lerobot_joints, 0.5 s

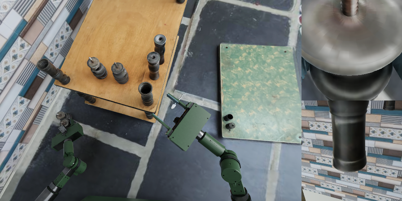R joints 119 -71 -112 -97 -91 -34 -51, 653 -119 453, 58 81 11, -81 58 1, 85. L joints -88 -85 121 -84 53 66 -86, 622 426 90, 66 49 -57, 59 -80 0, 57. Torso joints 155. Base. Camera 507 -105 1009, 29 5 -96, 5 -100 -4
{"right_j1.pos": 119.2, "right_j2.pos": -70.7, "right_j3.pos": -111.5, "right_j4.pos": -96.7, "right_j5.pos": -90.7, "right_j6.pos": -34.4, "right_j7.pos": -50.6, "right_grip.pos": 99, "left_j1.pos": -87.7, "left_j2.pos": -85.0, "left_j3.pos": 121.5, "left_j4.pos": -83.9, "left_j5.pos": 53.1, "left_j6.pos": 65.5, "left_j7.pos": -86.0, "left_grip.pos": 67, "t1.pos": 154.9, "forward.pos": 0.0, "left.pos": 0.0, "turn_left.pos": 0.0}

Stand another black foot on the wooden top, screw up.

{"right_j1.pos": 119.2, "right_j2.pos": -70.7, "right_j3.pos": -111.5, "right_j4.pos": -96.7, "right_j5.pos": -90.7, "right_j6.pos": -34.4, "right_j7.pos": -50.6, "right_grip.pos": 100, "left_j1.pos": -88.5, "left_j2.pos": -85.4, "left_j3.pos": 123.2, "left_j4.pos": -86.4, "left_j5.pos": 52.3, "left_j6.pos": 68.2, "left_j7.pos": -83.5, "left_grip.pos": 20, "t1.pos": 154.9, "forward.pos": 0.0, "left.pos": 0.0, "turn_left.pos": 0.0}
